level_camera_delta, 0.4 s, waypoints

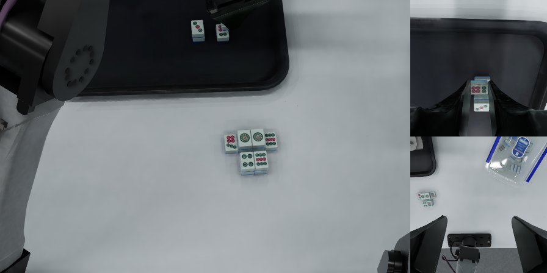R 274 404 386, 0 87 49, 100 0 -1, 87. L 48 672 510, 40 91 6, 7 3 -100, 22. Camera 717, 1 90 43, 100 -1 0

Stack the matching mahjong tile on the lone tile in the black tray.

R500500500 L494507496497499500490
